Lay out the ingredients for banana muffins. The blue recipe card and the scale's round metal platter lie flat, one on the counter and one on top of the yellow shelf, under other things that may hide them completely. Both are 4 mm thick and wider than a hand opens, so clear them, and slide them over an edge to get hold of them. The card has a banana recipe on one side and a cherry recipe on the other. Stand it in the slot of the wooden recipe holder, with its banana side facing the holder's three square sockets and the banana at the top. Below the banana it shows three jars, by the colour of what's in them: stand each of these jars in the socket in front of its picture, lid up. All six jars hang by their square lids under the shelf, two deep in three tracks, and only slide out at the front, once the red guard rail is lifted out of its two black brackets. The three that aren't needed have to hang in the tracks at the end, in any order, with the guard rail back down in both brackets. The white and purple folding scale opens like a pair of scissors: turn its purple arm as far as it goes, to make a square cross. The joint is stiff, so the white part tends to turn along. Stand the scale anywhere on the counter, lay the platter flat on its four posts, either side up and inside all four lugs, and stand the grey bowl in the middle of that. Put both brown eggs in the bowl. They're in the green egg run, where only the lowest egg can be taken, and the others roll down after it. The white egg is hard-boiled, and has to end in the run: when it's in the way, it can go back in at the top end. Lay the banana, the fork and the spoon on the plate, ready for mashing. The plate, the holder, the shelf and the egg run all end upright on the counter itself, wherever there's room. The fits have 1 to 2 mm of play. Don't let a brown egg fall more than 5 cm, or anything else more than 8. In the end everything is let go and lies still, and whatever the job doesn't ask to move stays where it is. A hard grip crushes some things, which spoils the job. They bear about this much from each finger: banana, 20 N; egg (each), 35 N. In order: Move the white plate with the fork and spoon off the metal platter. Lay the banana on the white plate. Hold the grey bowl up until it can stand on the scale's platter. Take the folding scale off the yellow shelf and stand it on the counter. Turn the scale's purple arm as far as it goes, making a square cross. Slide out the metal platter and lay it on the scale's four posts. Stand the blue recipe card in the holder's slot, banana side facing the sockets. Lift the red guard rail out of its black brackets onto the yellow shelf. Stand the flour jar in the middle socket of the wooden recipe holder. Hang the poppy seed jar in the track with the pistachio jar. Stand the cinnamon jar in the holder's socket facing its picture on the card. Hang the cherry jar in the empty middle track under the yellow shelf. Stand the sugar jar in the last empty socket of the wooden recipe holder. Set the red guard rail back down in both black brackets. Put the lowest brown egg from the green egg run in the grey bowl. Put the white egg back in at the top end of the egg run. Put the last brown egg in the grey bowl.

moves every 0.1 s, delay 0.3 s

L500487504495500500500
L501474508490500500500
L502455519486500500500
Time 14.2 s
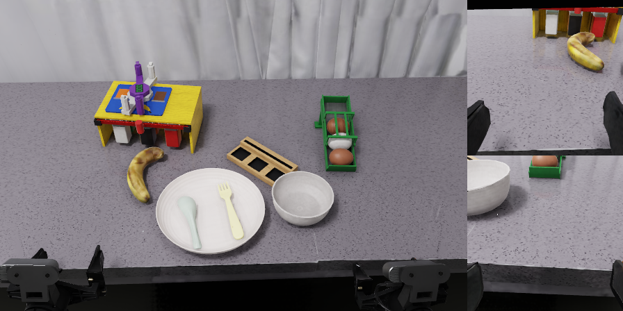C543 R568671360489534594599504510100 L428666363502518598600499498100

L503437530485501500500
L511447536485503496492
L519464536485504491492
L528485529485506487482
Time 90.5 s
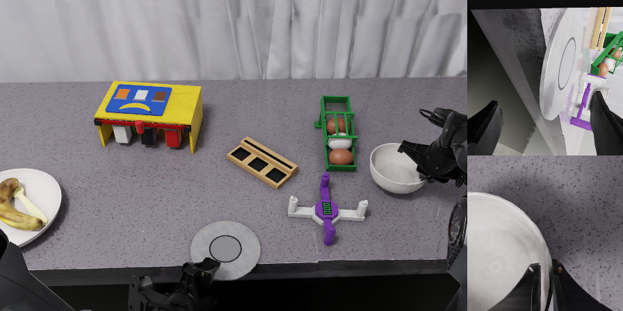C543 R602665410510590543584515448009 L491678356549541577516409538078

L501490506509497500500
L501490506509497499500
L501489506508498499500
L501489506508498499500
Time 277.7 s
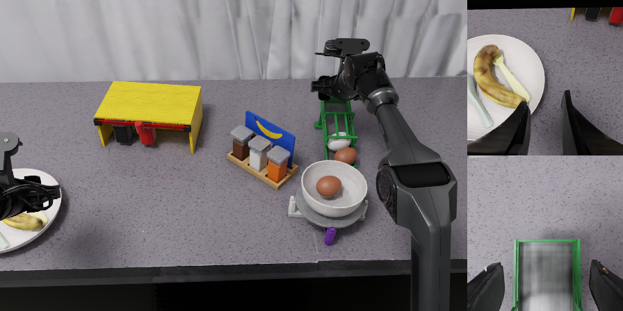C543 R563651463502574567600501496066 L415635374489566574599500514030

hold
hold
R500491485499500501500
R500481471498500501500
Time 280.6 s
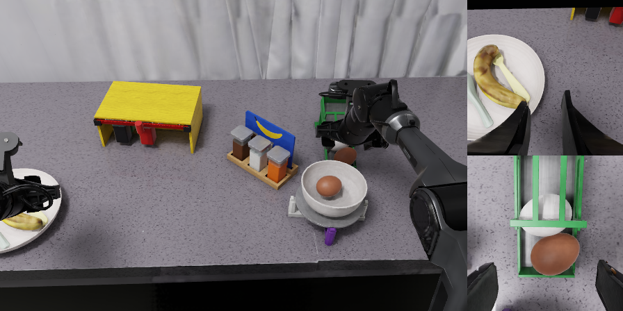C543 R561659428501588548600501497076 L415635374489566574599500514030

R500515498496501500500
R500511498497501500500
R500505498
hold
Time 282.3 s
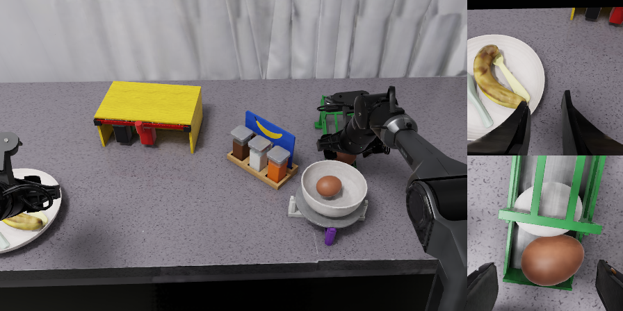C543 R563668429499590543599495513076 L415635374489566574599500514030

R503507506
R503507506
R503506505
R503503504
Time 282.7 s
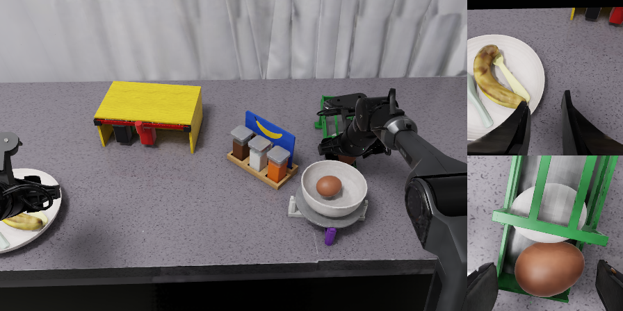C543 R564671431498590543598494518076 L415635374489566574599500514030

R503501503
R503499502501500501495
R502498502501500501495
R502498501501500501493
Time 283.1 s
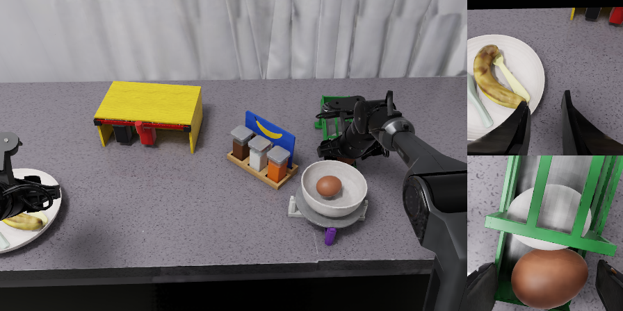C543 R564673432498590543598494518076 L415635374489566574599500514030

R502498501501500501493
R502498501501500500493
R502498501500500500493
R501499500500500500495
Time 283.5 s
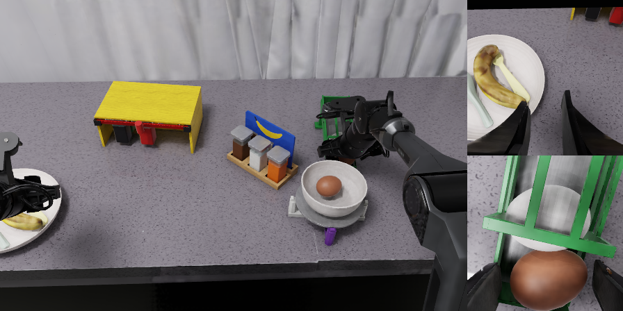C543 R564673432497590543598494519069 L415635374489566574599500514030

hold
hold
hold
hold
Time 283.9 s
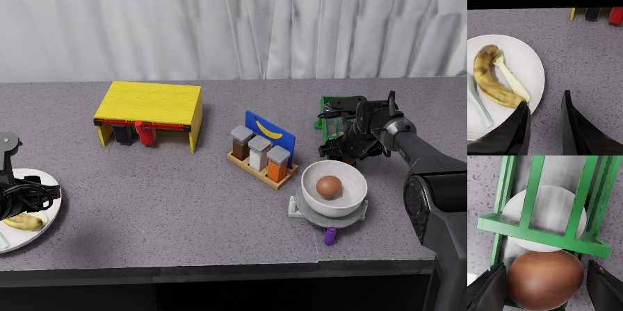C543 R564673432497590543598494518062 L415635374489566574599500514030

R499499500500500500495
R500499500500500500495
hold
hold
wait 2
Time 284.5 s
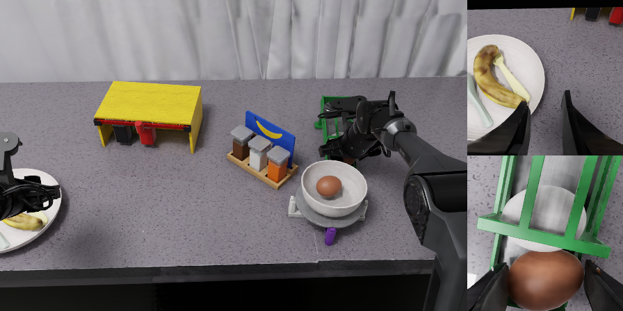C543 R564673432497590543598494518057 L415635374489566574599500514030

R500499500500500500495
R500499500500500500495
hold
hold
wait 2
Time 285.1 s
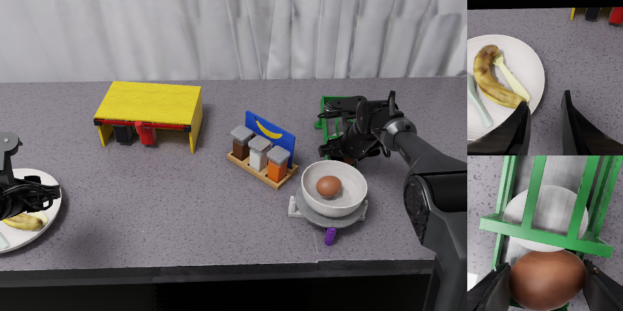C543 R564673432497590543598495518054 L415635374489566574599500514030

R500499500500500500495
R500500500500500500495
R500500500500500500495
R500500500500500500506
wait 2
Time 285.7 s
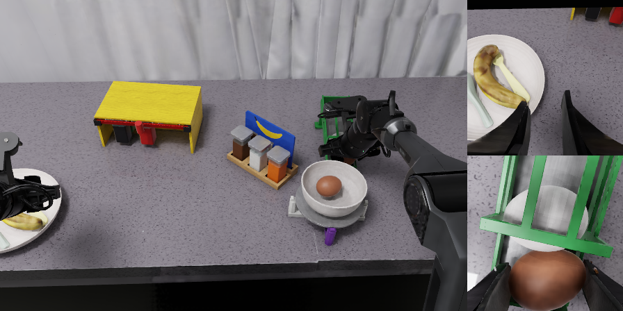C543 R564673432497590543598495518054 L415635374489566574599500514030

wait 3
R499487497
R498475493
R496458485503499501500
R493444478507499501500
R487440470510499503500
R482443464510499505500
R479464459506498505500
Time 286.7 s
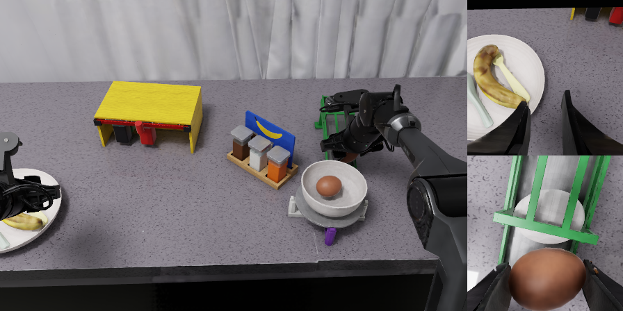C543 R564665430497590544598495518054 L415635374489566574599500514030

R479483458502497504500
R480496459499497504500
R480503460497496503500
R481506463497496503500
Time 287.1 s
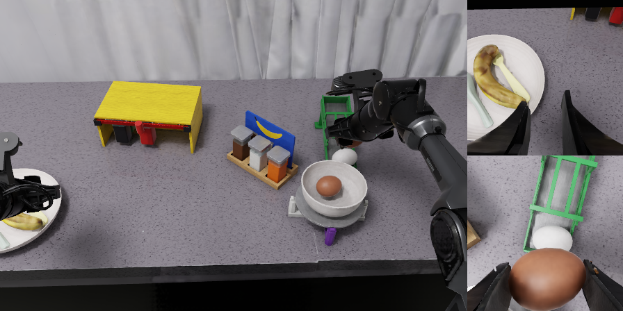C543 R561646419493584553598495520054 L415635374489566574599500514030

R483509468497497503500
R485510474497497502500
R489510484497498502500
R491510487497499502500
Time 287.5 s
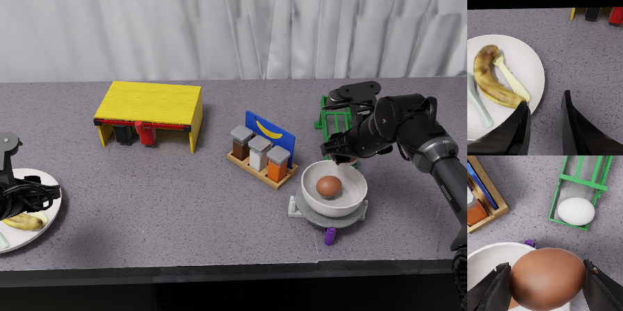C543 R555644404489584552597497525054 L415635374489566574599500514030

R492512489497499501500
R491512489496499501500
R492512491496498501500
R493512492497499501500
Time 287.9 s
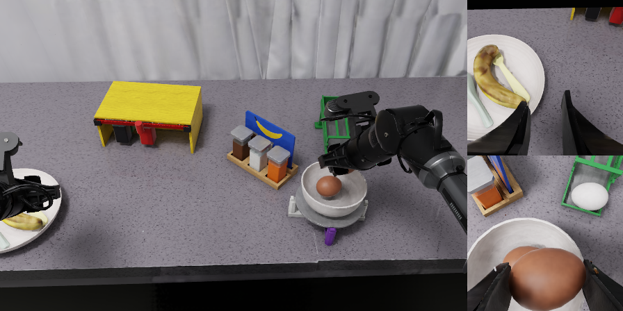C543 R553645398487585552596499526054 L415635374489566574599500514030

R493512492497499501500
R493512493497499501500
R492512494497498501500
R493511496497499501500
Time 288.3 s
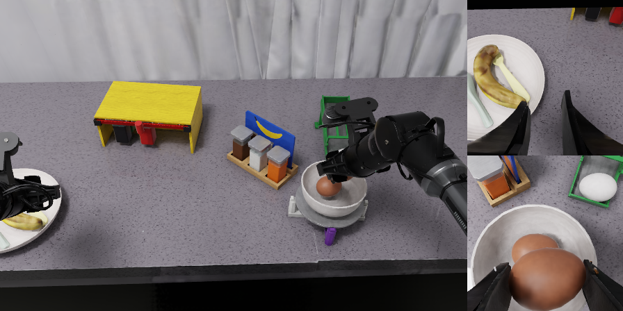C543 R552645395486585550596499528054 L415635374489566574599500514030

R494510499497499501500
R495510501497500501500
R496510501497500501500
R496510501497500500500
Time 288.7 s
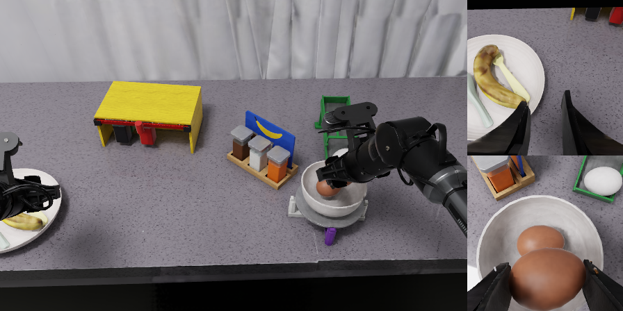C543 R551646392485585550596499529054 L415635374489566574599500514030

R496510501497500500500
R497509501
R498508502
R499506502
R499504502
hold
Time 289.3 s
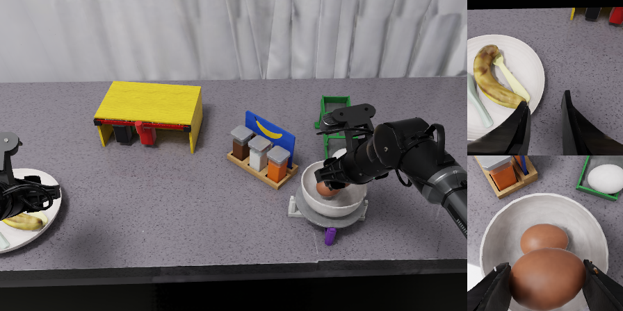C543 R550647392485586549596500529054 L415635374489566574599500514030

hold
hold
hold
hold
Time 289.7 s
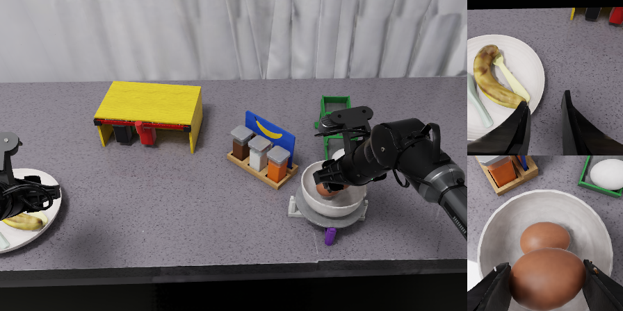C543 R550648392485587547596500529054 L415635374489566574599500514030

hold
R500506500
R500512500
R499516500
R499516501
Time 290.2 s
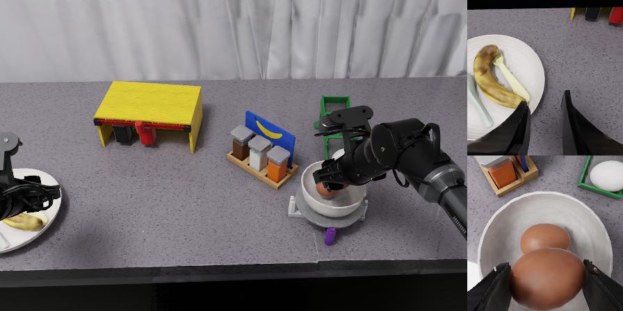C543 R550648393485587548596500529054 L415635374489566574599500514030

R500512501
R500509501
R500508501
R500508501
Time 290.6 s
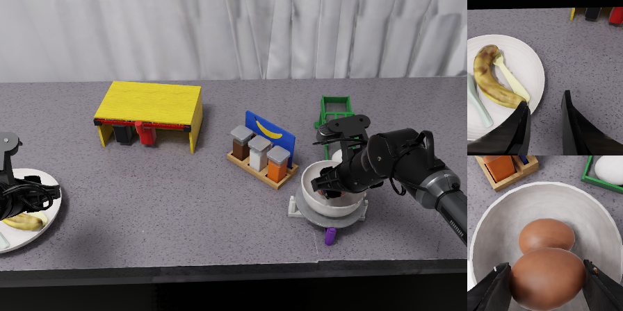C543 R550654392485587548596501529054 L415635374489566574599500514030

R500505500
R500502500
hold
hold
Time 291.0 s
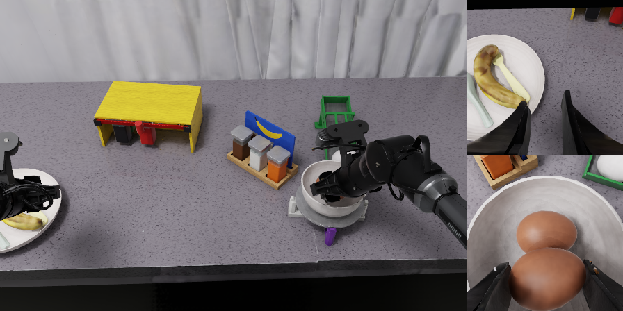C543 R550656393485587548596501529054 L415635374489566574599500514030

R500500500500500500514
R500500500500500500510
R500500500500500500506
hold
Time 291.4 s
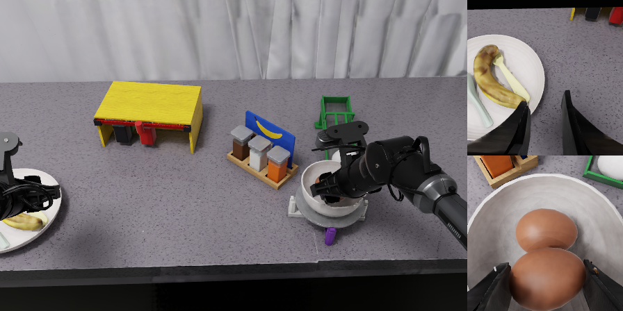C543 R550656393485587548596501529056 L415635374489566574599500514030

hold
hold
hold
hold
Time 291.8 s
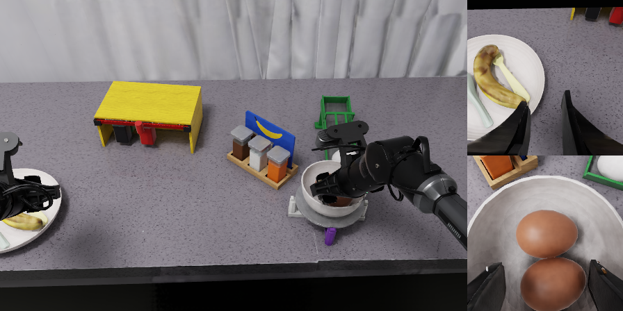C543 R550656393485586548596501529064 L415635374489566574599500514030

R500496500
R500492499
R501487499
R501483500
R501486499
R501491499
R501496499
R501496499
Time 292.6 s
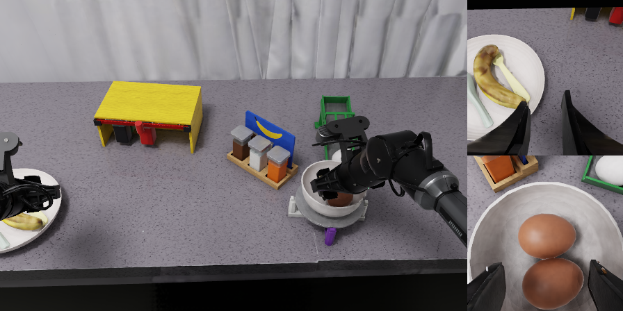C543 R550653393485586548596501529064 L415635374489566574599500514030

R501496499
R501496499
R501497500
R501498500
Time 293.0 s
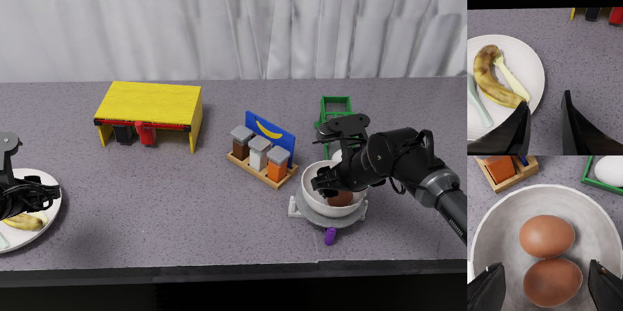C543 R550652393485587548596501529064 L415635374489566574599500514030

hold
hold
hold
hold
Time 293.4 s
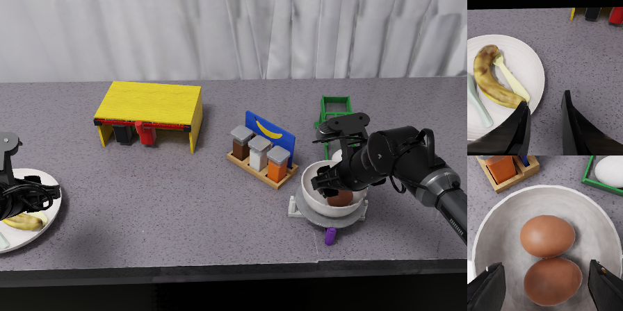C543 R550652393485587547596500529064 L415635374489566574599500514030

hold
R510491493502502502505 L500500500500500500540
R519483487503505503505 L500500500500500500540
R529481483506508504511 L500500500500500500540
R534485481508510504509 L500500500500500500536
R531491484507509503505 L500500500500500500524
R531492485508510503509 L500500500500500500509
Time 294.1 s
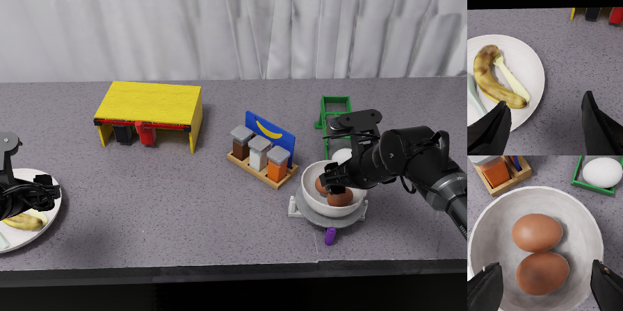C543 R555646390485584552597502524072 L415635374489566574599500514077

R532491486509511502508
R528493489508510502505
R529492489508511501508
R530493489508512500508
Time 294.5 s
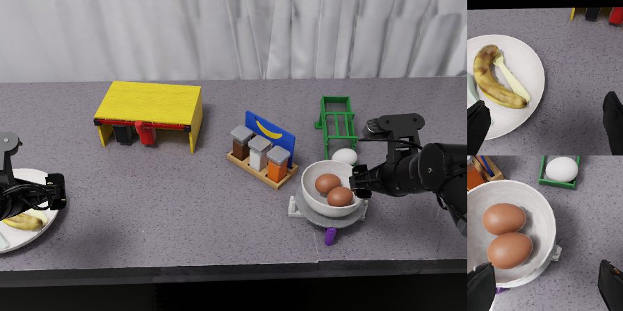C543 R567642384490578561599503512084 L415635374489566574599500514099

R526495491507511500500
R522497493506510500506
R520498496505509500506
R518499497504508500500
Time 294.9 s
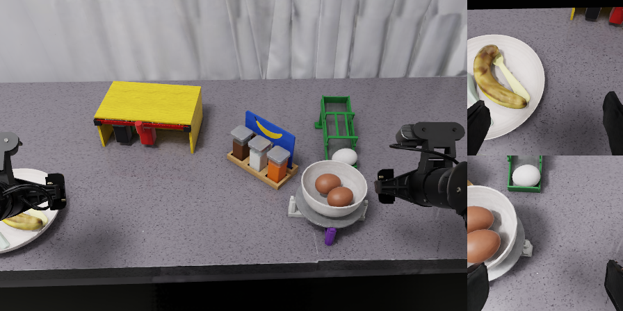C543 R576638379497573568600502501091 L415635374489566574599500514099

R515499499503506500500
R512500501503505500500
R510501502502504500500
R509503502501504501500
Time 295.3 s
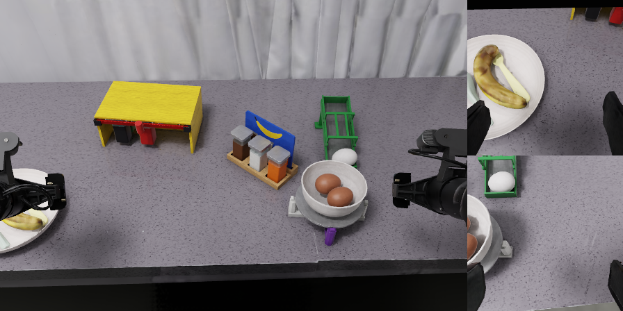C543 R583636375506569572600501490096 L415635374489566574599500514099

R509503502501504501500
R508503501501504501500
R508503501501504501500
R505504503
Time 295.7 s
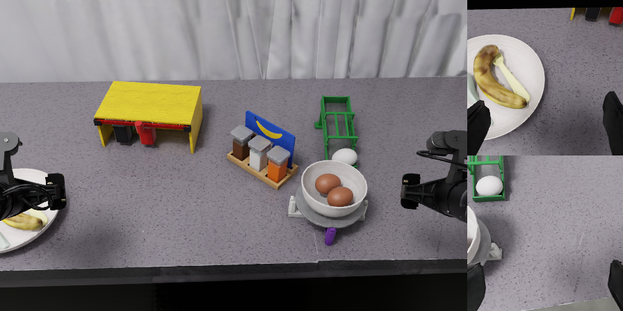C543 R586635374511568573599499486096 L415635374489566574599500514099

R503505505
R502505506
R502505506
R502505506
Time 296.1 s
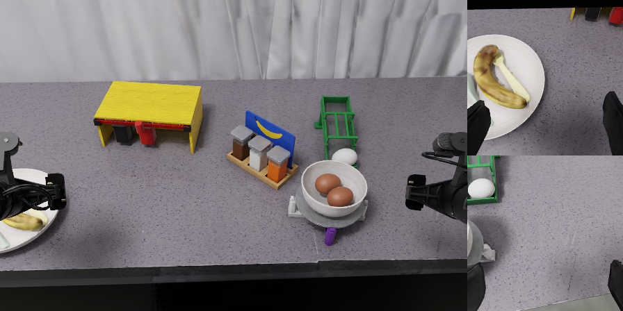C543 R587635373513567573599499483096 L415635374489566574599500514099

R502505506
R502504506
R501502505
R500501503
R500501502
hold
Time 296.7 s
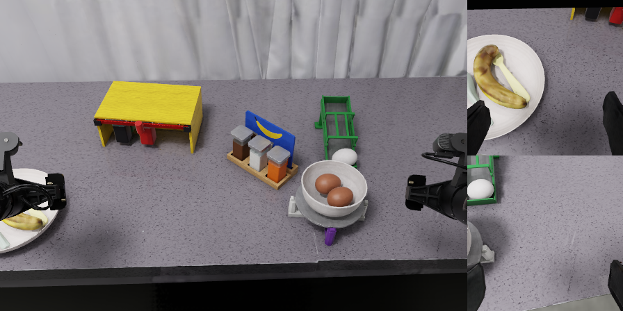C543 R588635373513566574598499483096 L415635374489566574599500514099

hold
hold
hold
hold
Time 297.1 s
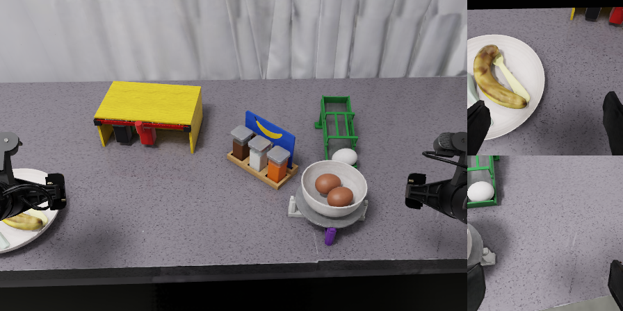C543 R588635374513566574598501482096 L415635374489566574599500514099

hold
hold
hold
hold
hold
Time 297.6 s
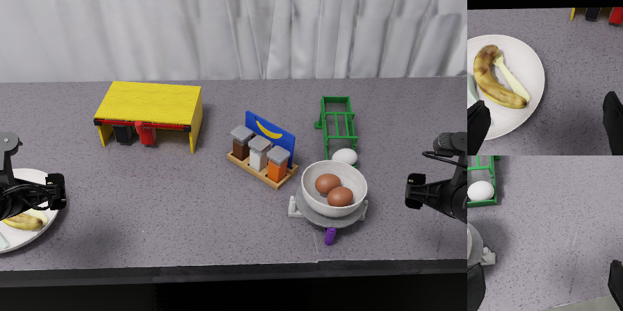C543 R588635374513566574599500483097 L415635374489566574599500514099

hold
hold
hold
hold
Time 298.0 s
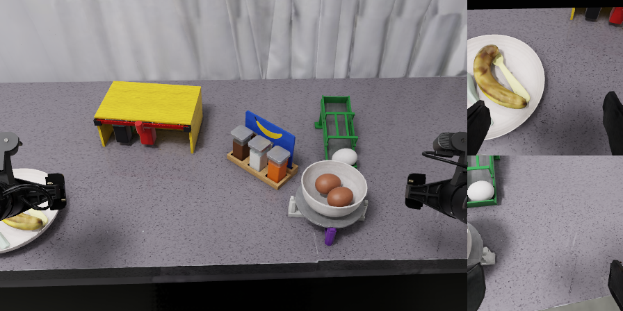C543 R588635374513566574598500483097 L415635374489566574599500514099

hold
hold
hold
hold
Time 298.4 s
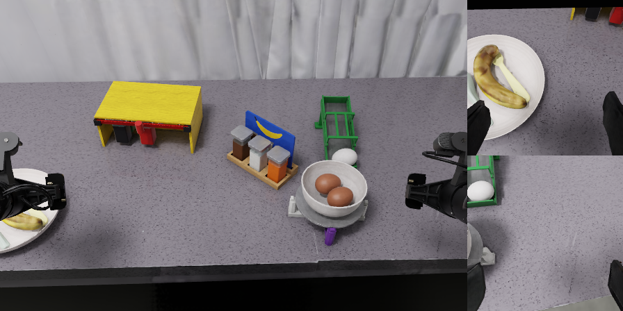C543 R588635374513566574598500483097 L415635374489566574599500514099

done
